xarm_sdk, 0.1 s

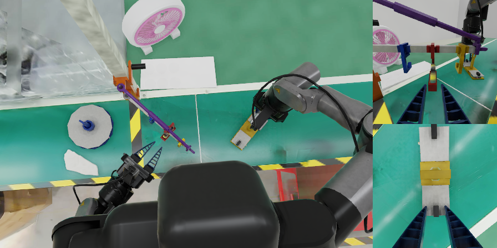R 331 -284 44, -12 12 -99, 68 73 0, 31. L 234 94 122, 72 -69 -2, -69 -72 2, 25. Camera 129 3 1147, 17 -1 -99, -8 -100 0
right.set_servo_cartesian([331.0, -284.2, 43.8, 179.9, -9.9, 136.9])
right.set_gripper_position(258)
left.set_servo_cartesian([234.4, 93.5, 121.8, 136.1, -88.7, -0.1])
left.set_gripper_position(213)

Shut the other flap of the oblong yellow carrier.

right.set_servo_cartesian([334.5, -286.7, 31.2, 180.0, -10.1, 136.7])
right.set_gripper_position(256)
left.set_servo_cartesian([234.4, 93.3, 121.7, 136.6, -88.7, -0.6])
left.set_gripper_position(222)
